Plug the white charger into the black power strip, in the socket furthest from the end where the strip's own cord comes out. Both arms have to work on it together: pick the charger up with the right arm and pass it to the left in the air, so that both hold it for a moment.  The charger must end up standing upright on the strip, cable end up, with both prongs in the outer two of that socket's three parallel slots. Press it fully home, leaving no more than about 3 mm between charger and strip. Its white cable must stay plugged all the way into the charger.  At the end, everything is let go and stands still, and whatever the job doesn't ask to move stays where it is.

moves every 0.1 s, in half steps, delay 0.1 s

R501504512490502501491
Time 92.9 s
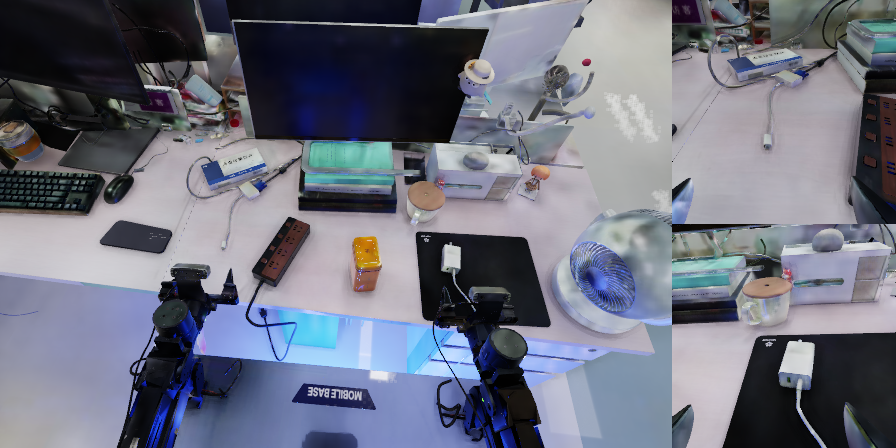C555 R575690341495522597600507504088 L433691354506522597600499494088

R504510524480504500491
R508504542472508500495
R509502553464510501500
R511506561460510501500
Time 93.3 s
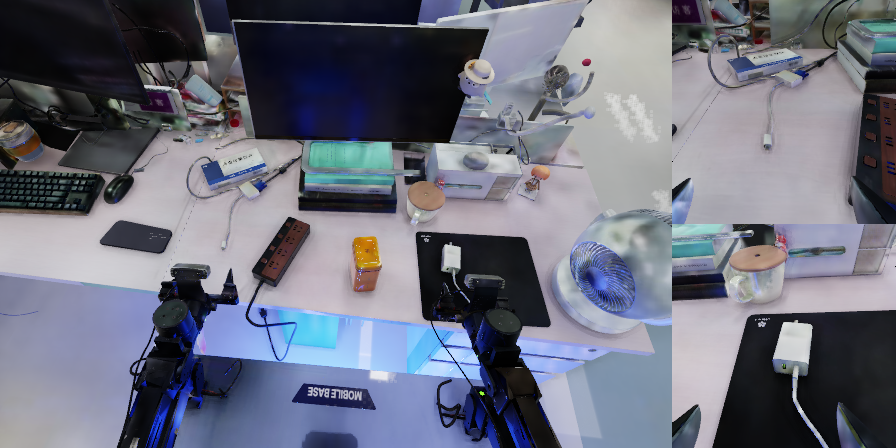C555 R576694346498541591600507500079 L433691354506522597600499494088

R511512561458510502500
R511518557454510502500
R511520553452512500500
R510522551452512500500
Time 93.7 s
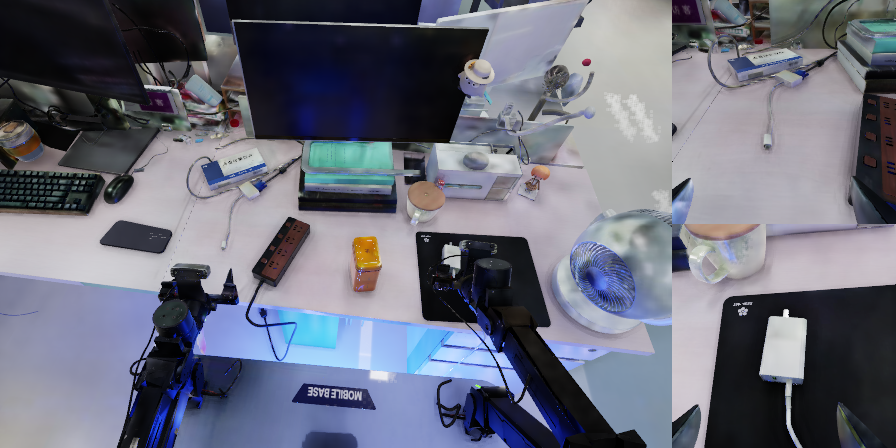C555 R577696356502564577600506493079 L433691354506522597600499494088

R512524549450512500500
R511522539456510500500
R511518529462508499500
R508512517472506500500
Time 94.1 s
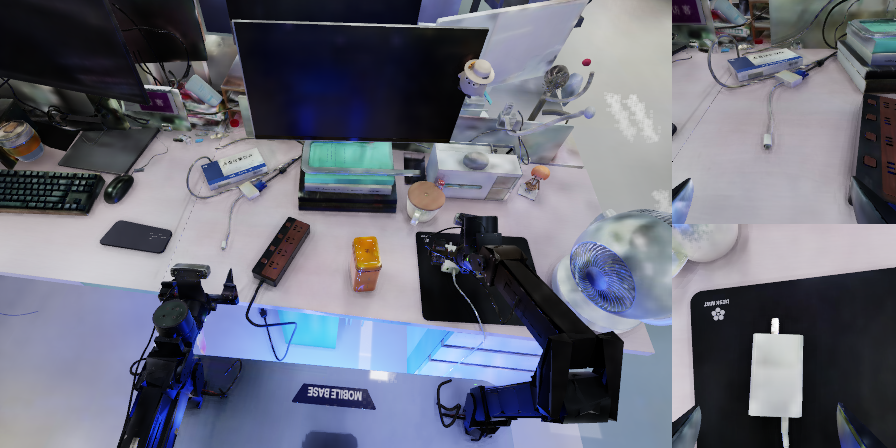C555 R579700367506584554599502485079 L433691354506522597600499494088

R505508512480506500500
R502504502488504499500
hold
R504496496
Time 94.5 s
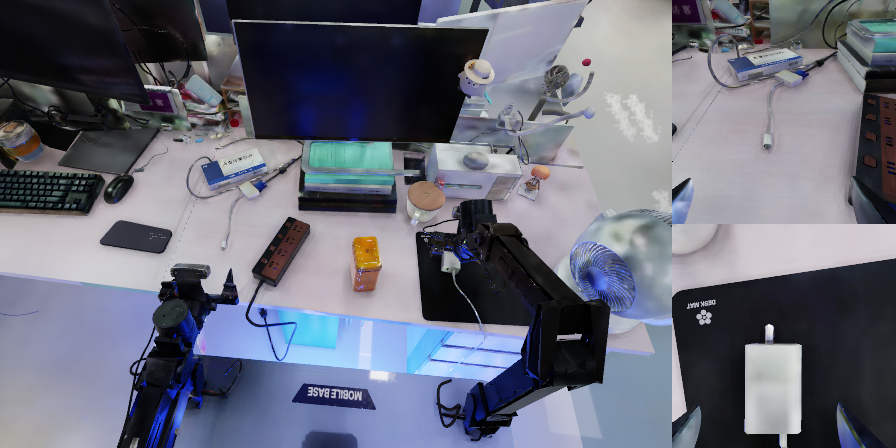C555 R580702371508591541598500482079 L433691354506522597600499494088

R502496500
R502496500
R502496498
R502496498
R502496498
R502496498
R502496498
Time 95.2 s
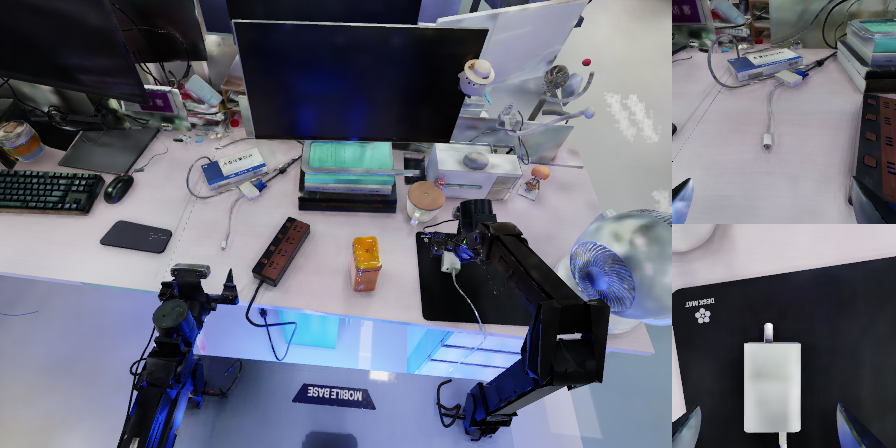C555 R580702371508591540598500482079 L433691354506522597600499494088

R502496500
hold
hold
R501510508502502500491
R503524516502502500491
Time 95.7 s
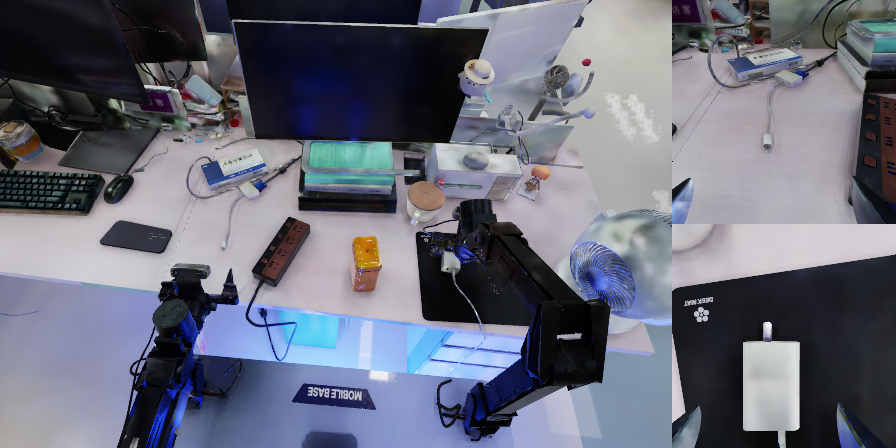C555 R580702371508591540598499482077 L433691354506522597600499494088

R506544526500502500495
R506556528
R506548524
R504536518
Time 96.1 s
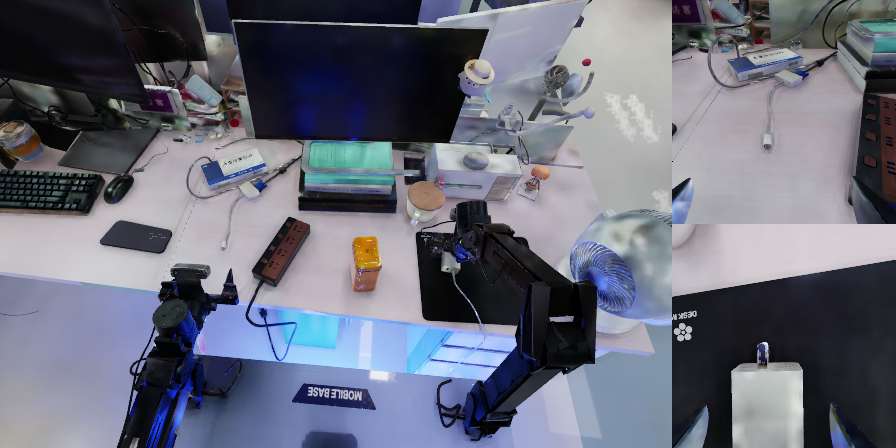C555 R581710375509591539598499480071 L433691354506522597600499494088

R501522512
R501516508
R500510504502500502460
R500506500500500502460
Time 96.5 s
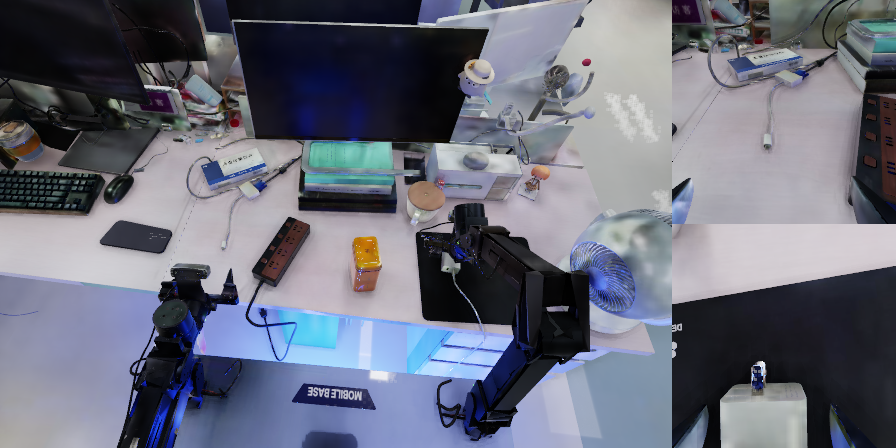C555 R581713377509591540598499480071 L433691354506522597600499494088

R498504500500498502460
R498504500500498500460
R498504500500498500460
R498504500500500500460
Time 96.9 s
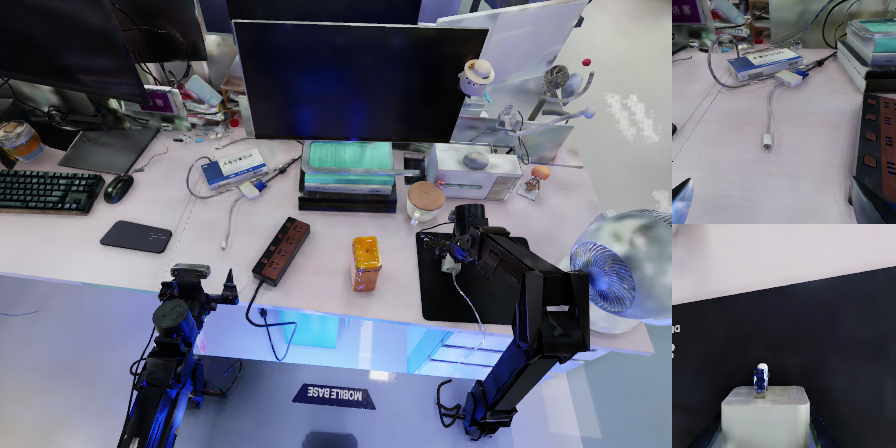C555 R582714377509591541598500480043 L433691354506522597600499494088

hold
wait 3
R498488498500500502490 L514488503502506504487
R498474498498500504490 L531476507505512510487
R494440497497502508490 L553448514513520517493
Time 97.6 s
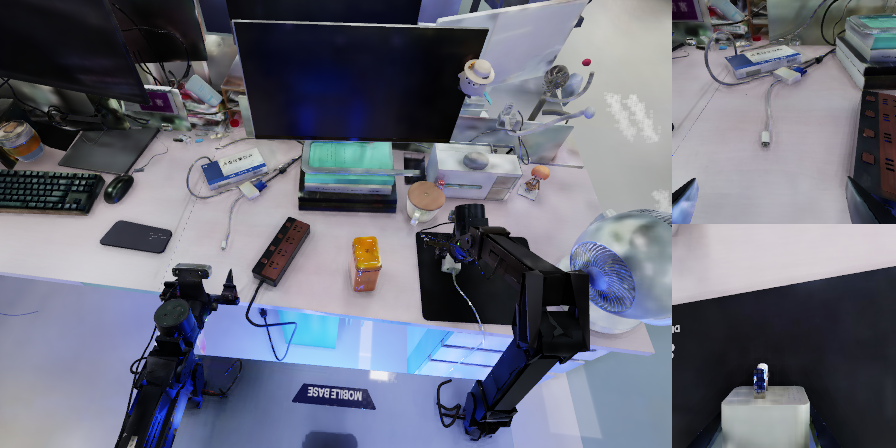C555 R582714377509591541598500480043 L434691354506524597600500493082

R488408501501504514490 L568424518520526520500
R484376499502508520490 L574414520522528522500
R481360494496508522490 L574416518522528522500
R461358491493512531490 L574420518522528522500
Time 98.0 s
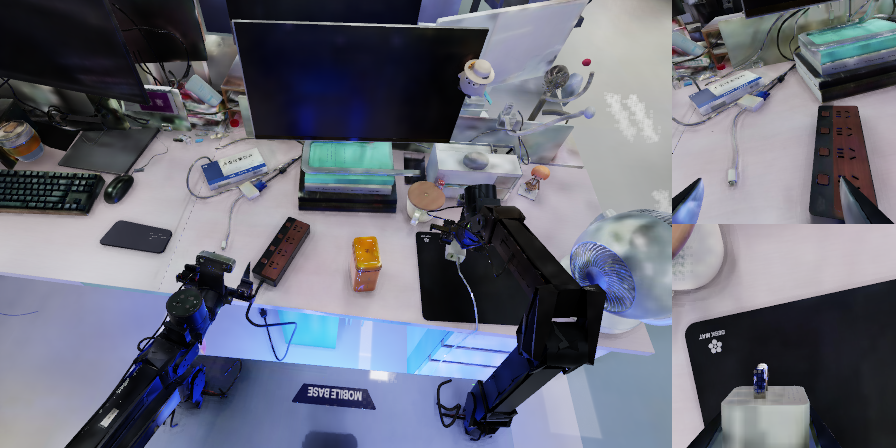C555 R580695378503592540597507476043 L449682357523519595595515474075

R443366491491514537490 L576422520522530522500
R409396494488518547490 L580424519522530524500
R383420498487520555490 L586426517522534524500
R362446502485522561490 L588430517520534524500
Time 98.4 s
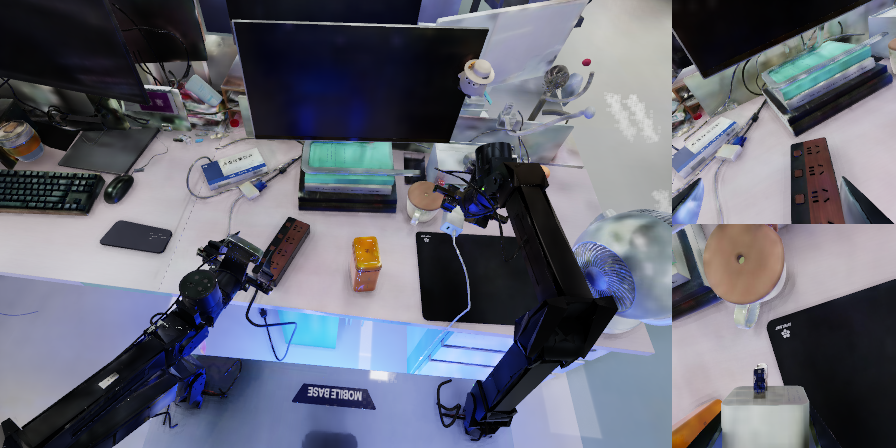C555 R568671380486591538590528466043 L464670360539515591585533458075

R356458508487526561490 L590432516520536524500
R355464512487526561490 L590438514520536524500
R353460519489526563490 L592442514522538524500
R371460519491524559490 L594446514522538524500
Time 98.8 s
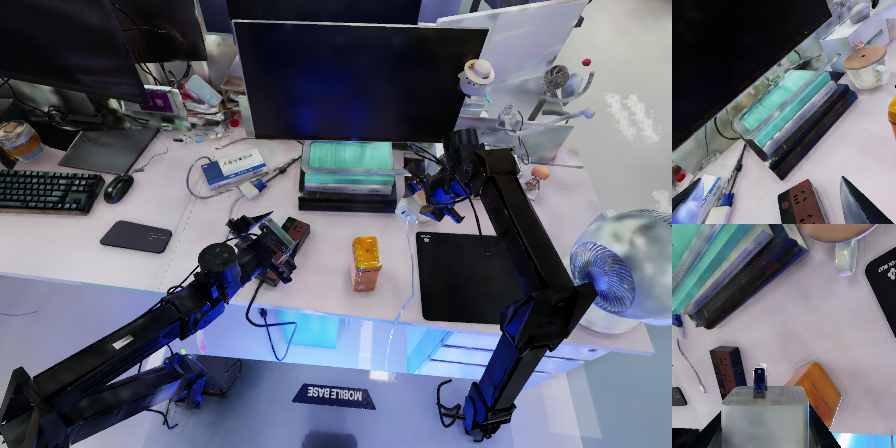C555 R545665381463586535572550453043 L479662364554515583569548446075

R385460516492520553490 L596446514522538526500
R411466512495516541490 L583452509518534523500
R429472510497512534490 L569464506516530521500
R451478508498508524490 L549476504511522515500
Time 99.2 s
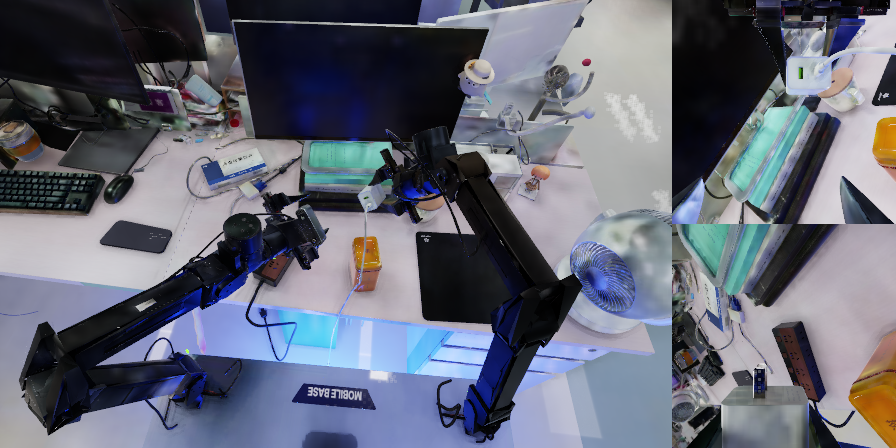C555 R522660385443573538546566441043 L497653367571517569544565439075

R464478505500504518490 L536480501509516511500
R478482502499500512490 L520484498504510506500
R488484499501498510490 L510488495502506502500
R492486499503498508490 L506490496
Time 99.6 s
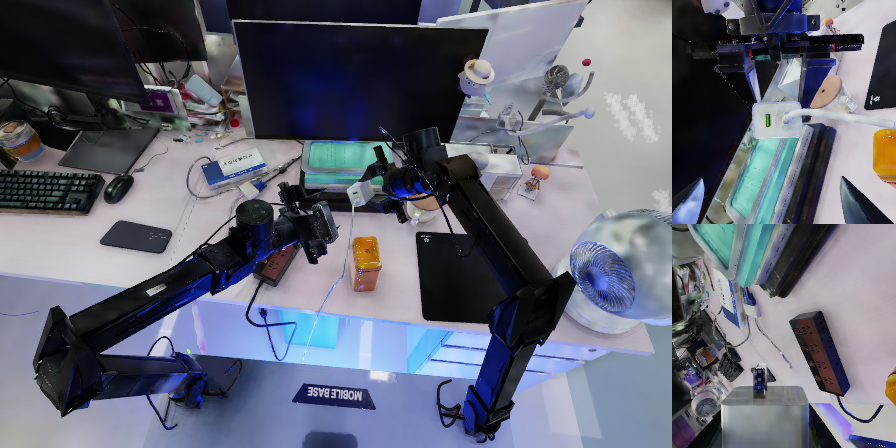C555 R517659386440570539538568438043 L503651368575520563534570438075

R492484497503498506490 L504490498
R494482497503498506490 L504488498
R494482497503496506490 L504488498
R494480497503496506490 L504488498
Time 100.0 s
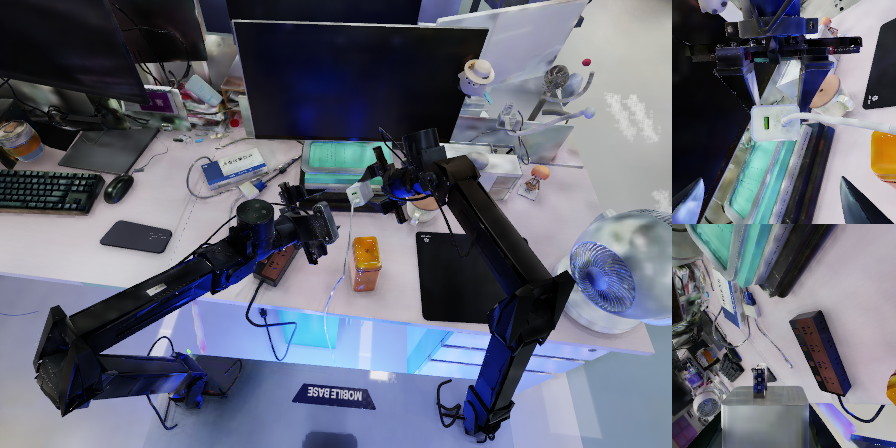C555 R517660386440569539537568437043 L503652368575520563534570437075

R494480497503496506490 L504488498
R494482497503496506490 L504488498
R496486496503496506490 L502492496
R494484497503498506490 L502492496
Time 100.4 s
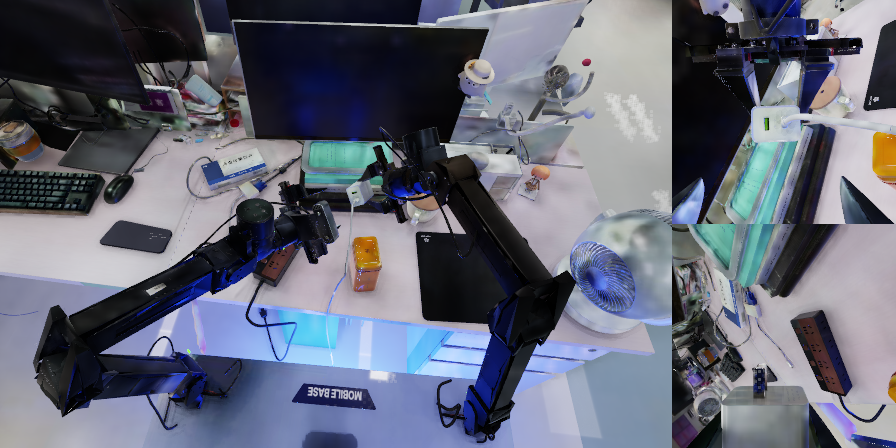C555 R517659386439569539537568437043 L503651368575520563534570438075

R494484495503498506490 L502492496
R496484496503496506490 L502492496
R496482496503496506490 L502492498
R494482497503496506490 L502492498
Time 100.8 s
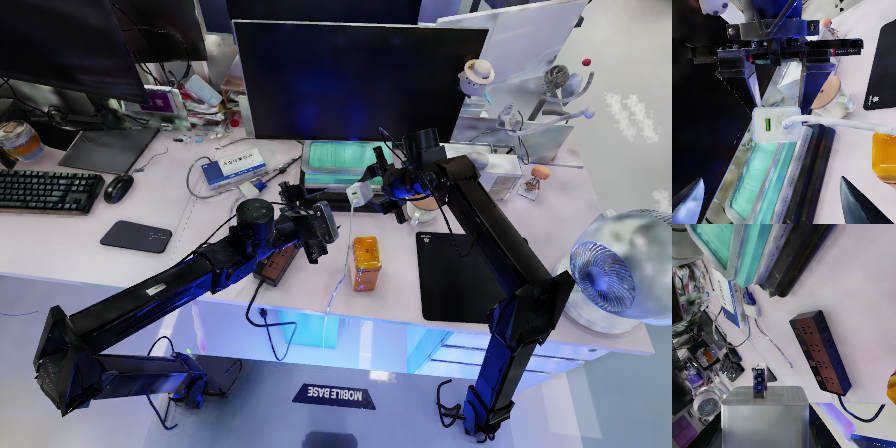C555 R517660386439569539537568437043 L503651368575520563533570437075

R494482497503496506490 L502494498
R494482497503496506490 L502494498
R494482497503496506490 L502494498
R494482495503498506490 L500494498
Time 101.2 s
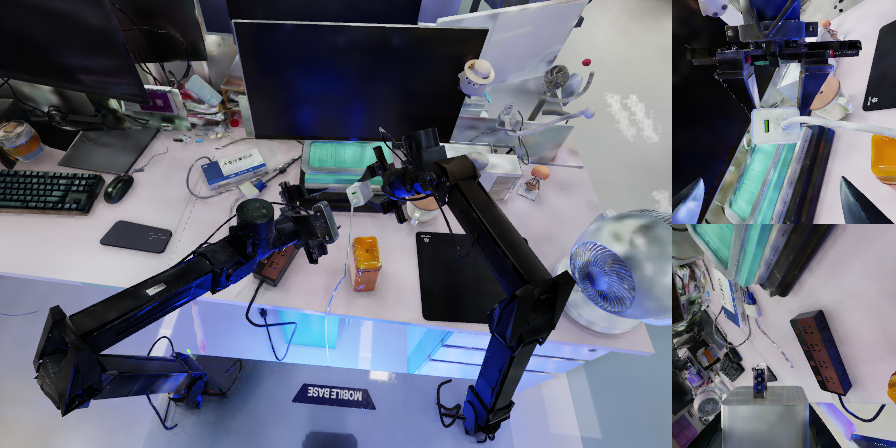C555 R517659386439569539537568437043 L503651368575520563533570437075

R494482495503498506490 L500494500
R496486496 L500494500
R496486498 L500494500
R496486498 L500494500
R498486498 L500496500
R496486498 L500496500
R496486498
R496486498
R496486498
R496486498
R498486498
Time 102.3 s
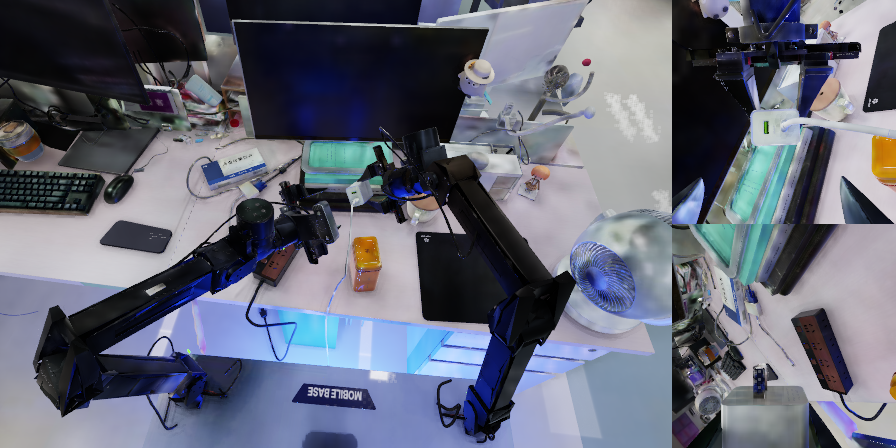C555 R517659386439569539537569437043 L503651368576520562533571437075

R498490498
R500494500
R500496500
R500496500
R500496500
R500496500
R500496498
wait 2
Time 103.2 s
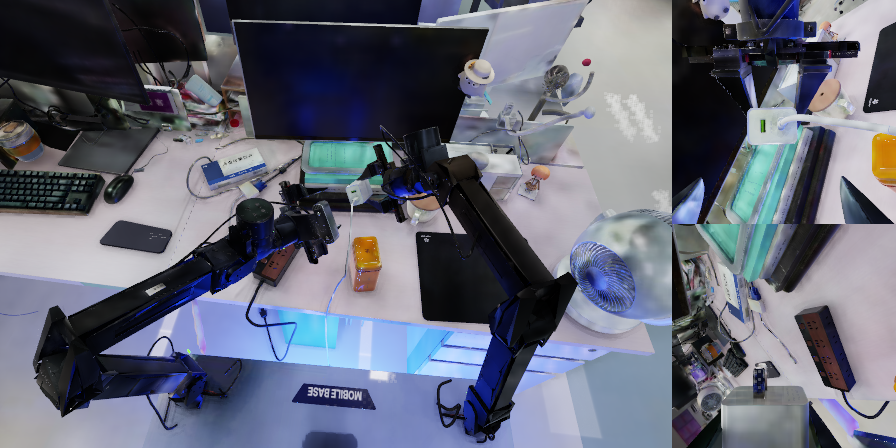C555 R517657386438567539536570438043 L503650368576519562533571438075

hold
hold
L515504513500500498500
L532508525498502498500
L550514540
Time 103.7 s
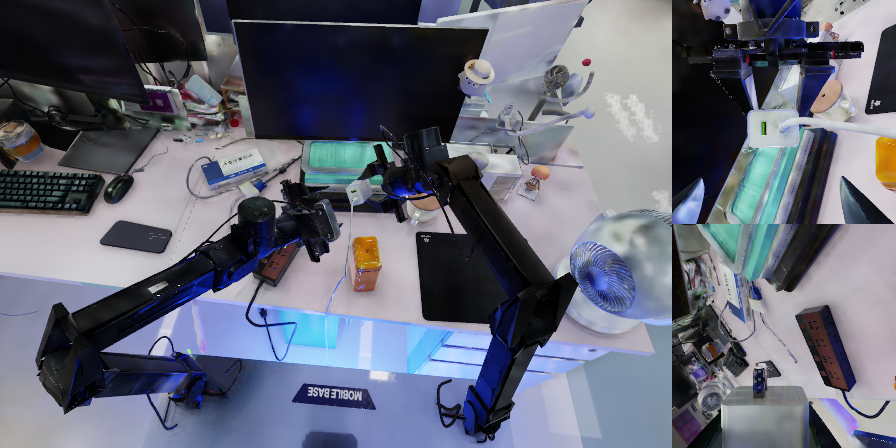C555 R517657385437567539536570438043 L505650369576519562533571438075

L562514547496502496500
L554512542
L541508533
L526504520
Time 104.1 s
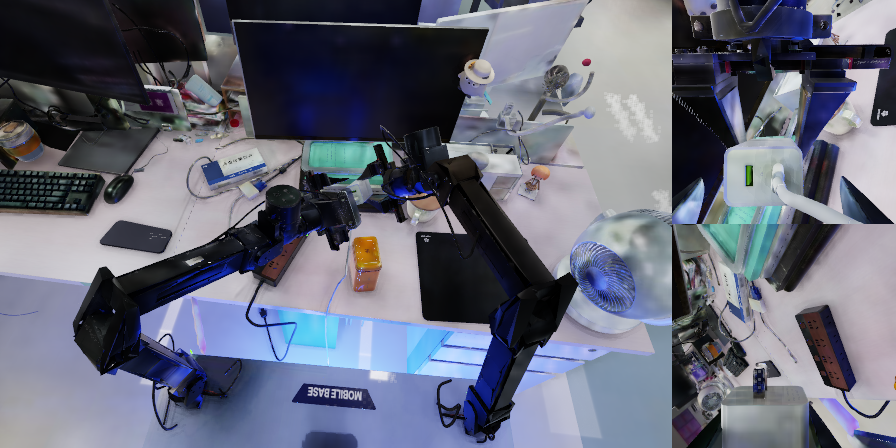C555 R517657385437567539536570438043 L515653378577520561533569436075

L515504513
L506502505500498500460
L504502502500498500460
L502502502500500500460
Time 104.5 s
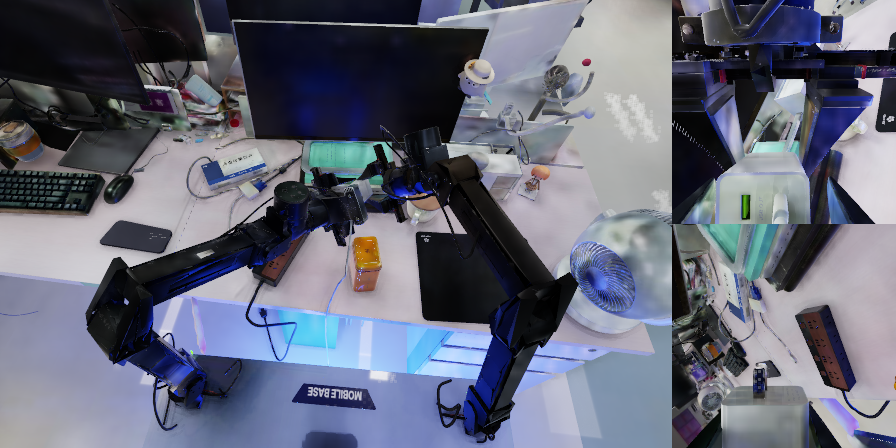C555 R517657385437567539536570438043 L517654380577519561533569436052

L502504500498500500460
L502504500498500500460
L502504500498500500460
L502504500
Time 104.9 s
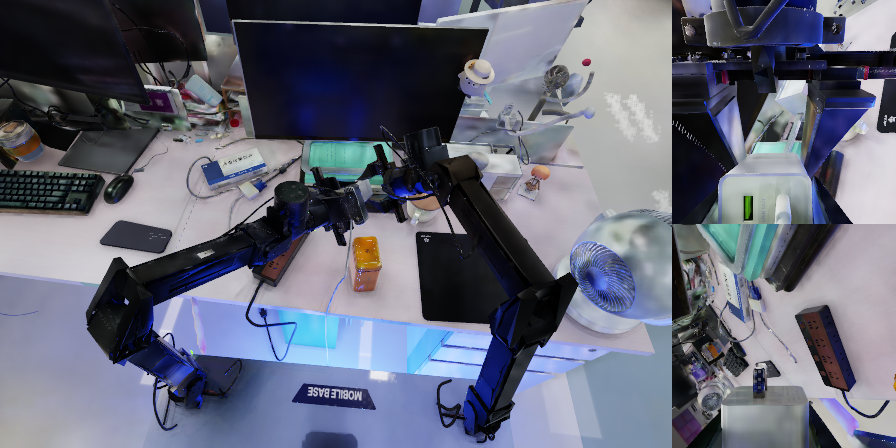C555 R517657385437567539536570438043 L518653380577519561534569436043

L502504500
L502504500
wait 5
R498500500500498500532
R498500500500498500532
R498500500500500500527
R502506502498502498507 L498490500
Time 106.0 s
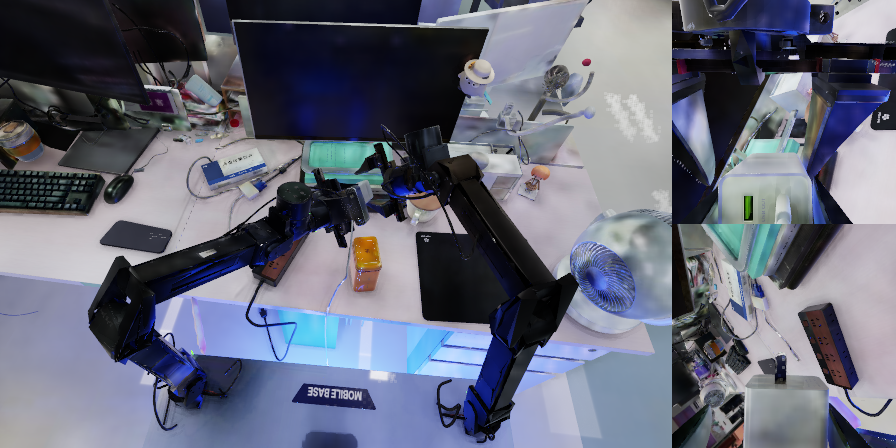C555 R516656386436566539536571439070 L518655380576522561533568434043

R504508500 L498488502506500497490
R506510499 L498488502506500497490
R506510499 L498488502506500497490
R506510499 L498488500
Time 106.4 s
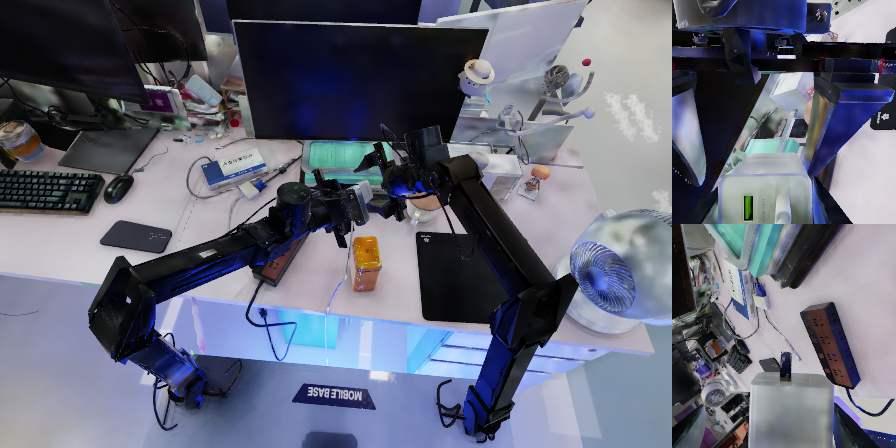C555 R516656386436566540535571439074 L518655380576522561533568434043

R506510499 L498488500
R519496492 L498488502
R533482483 L498488502
R555456467 L488492505498494498490
R570440454 L479496510492490499490
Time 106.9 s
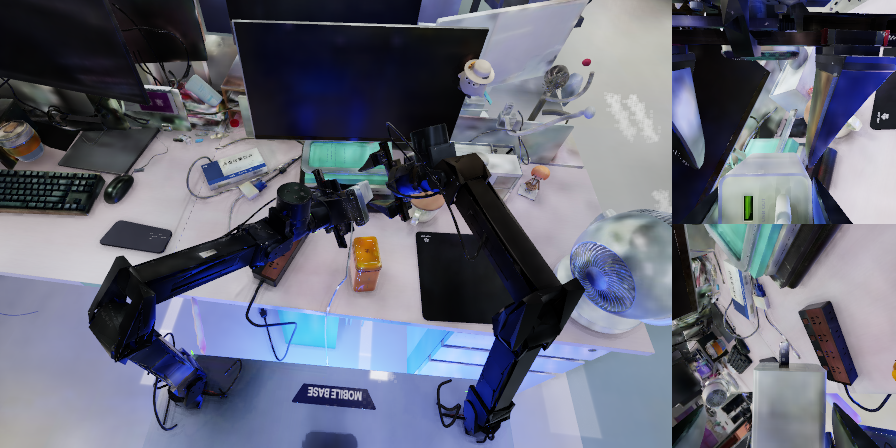C555 R520652384436566540535571438074 L518656380576522561533568434043

R577440443 L461506517480480498490
R577450437496498496500 L452508522472474498490
R565464442496496496500 L442512525466468497490
R556474449496496496500 L436518528462466497490
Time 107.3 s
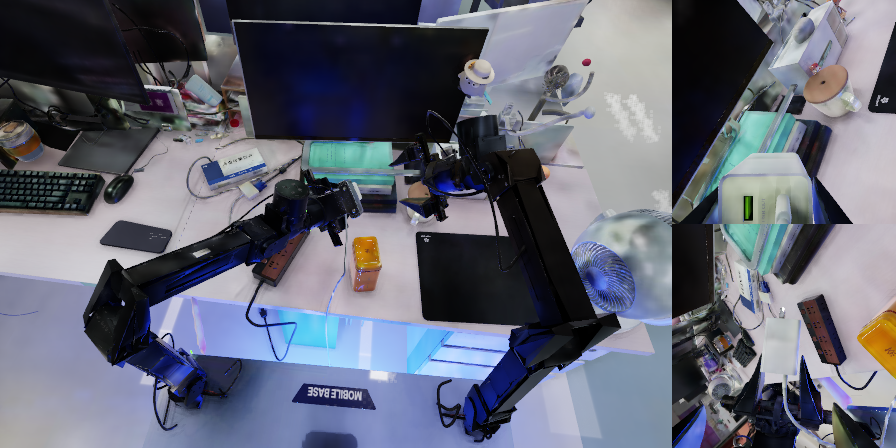C555 R532640376436565541534572439074 L513658382570530565540559430043

R539486463496498496500 L434522528458464500490
R530492471494498497500 L434524526456464500490
R517500485 L434526526456464498490
R505508492 L434534524456464500490
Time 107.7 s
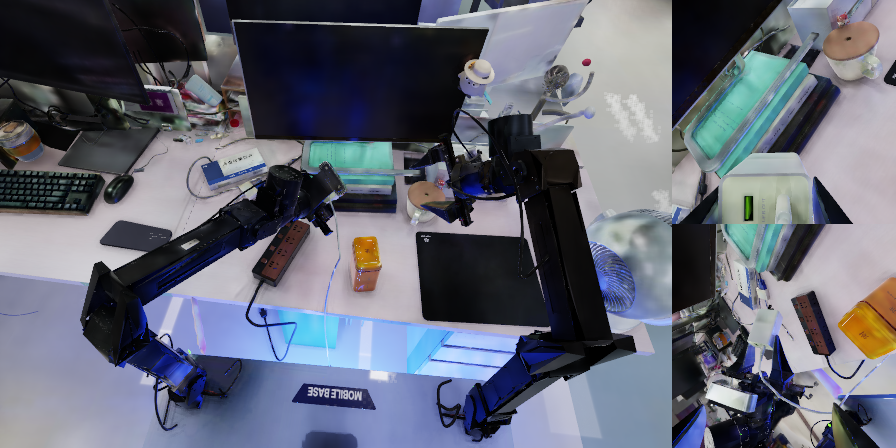C555 R541634368437566541535572440074 L501662387554548569556540428043

R502512498 L434534522456464500490
R502512498 L436532522456466500490
R502512498 L439540519454466500490
R502512498 L443550515454466500490
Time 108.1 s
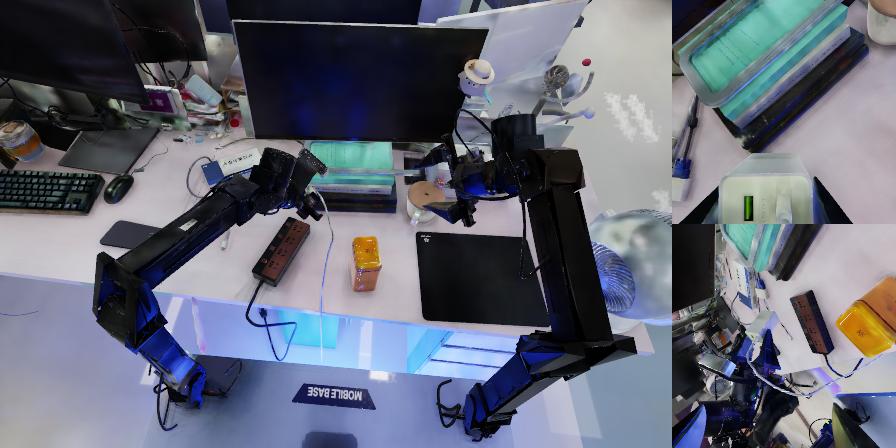C555 R542633368437566541535571439074 L489668393538567564573520435043

R502512498 L458564508460470499490
R502510498 L472568502466474499490
R502508500 L488562499476482500490
R500506502 L494552499482486500490
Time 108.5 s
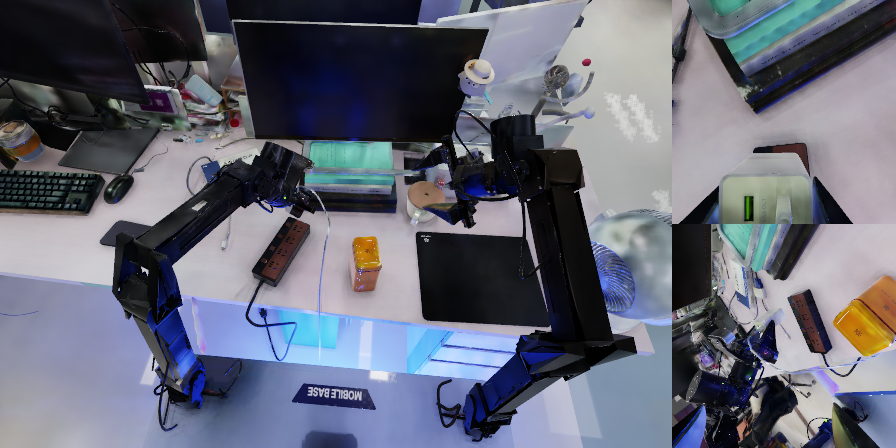C555 R542634367437567540536571439074 L480681396525583549586504449043

R500504502 L498538498488490499490
R500504502 L496534496490492501490
R500504500 L496522498494496501490
R500504500 L496514498
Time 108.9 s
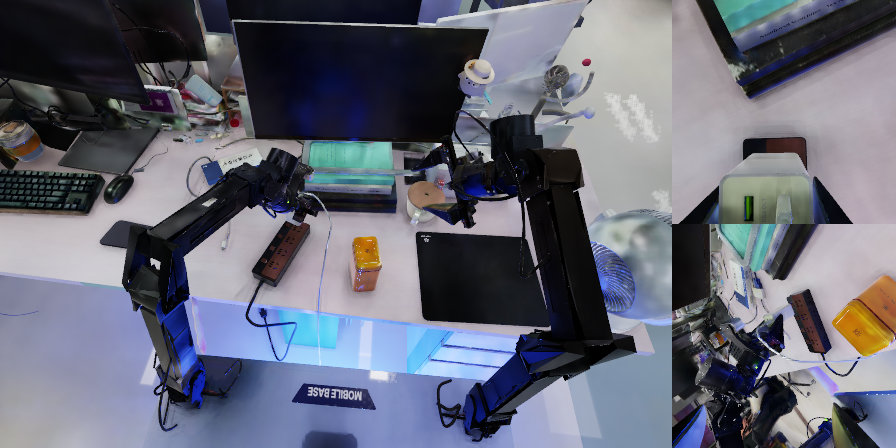C555 R542634367437567539536570439074 L480688395522587544589500455043

R502504502 L496506500
R502504502
R500504500
hold
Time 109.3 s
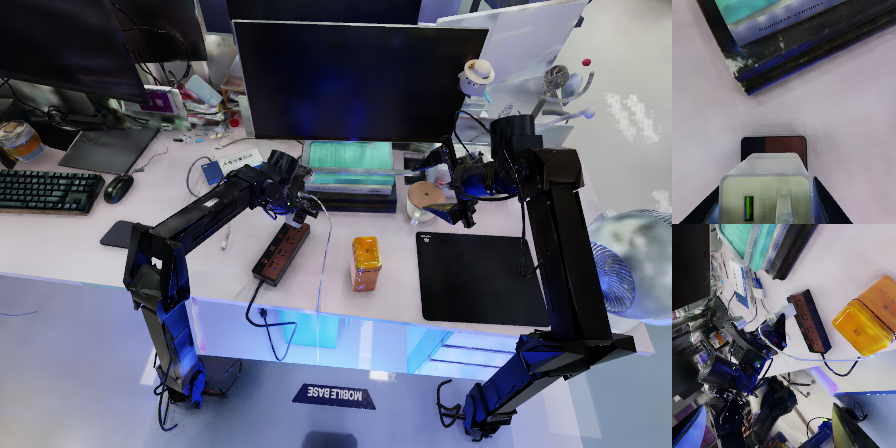C555 R542634367437567539536570439074 L480690395522587544589500455043

R500504502
R502504502
R502504502
hold
